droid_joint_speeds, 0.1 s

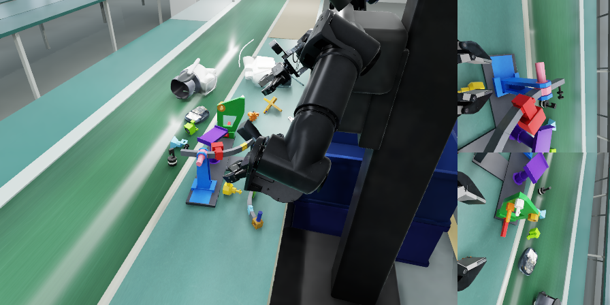R joints 105 -66 -48 -144 -57 2 -20, 258 -299 202, 72 26 -64, 34 -94 0, 77. L joints -29 67 -104 -131 57 -16 67, 266 177 119, 78 -8 -62, -9 -100 1, 40. Camera 52 989 788, 21 -79 -57, -97 -26 0

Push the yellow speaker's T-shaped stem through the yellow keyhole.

[0.00, 0.00, 0.00, 0.00, 0.00, 0.00, 0.00, 0.27, 0.68, -0.48, 0.31, 0.55, -0.85, -0.21, 0.31, 0.62]
